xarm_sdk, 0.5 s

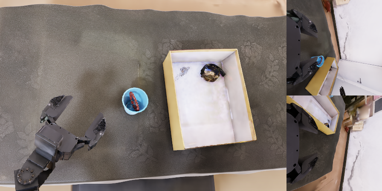R 370 -437 168, 75 33 -58, 38 -92 -3, 82. L 313 214 157, 79 -50 -35, -53 -85 4, 82. Camera 151 200 856, 25 -19 -95, -5 -98 18
right.set_servo_cartesian([370.0, -436.9, 167.9, -177.0, -54.5, 19.9])
right.set_gripper_position(850)
left.set_servo_cartesian([313.2, 214.2, 156.5, 174.2, -69.4, -26.3])
left.set_gripper_position(850)

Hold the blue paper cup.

left.set_servo_cartesian([294.6, 131.6, 70.4, 178.6, -79.2, -42.9])
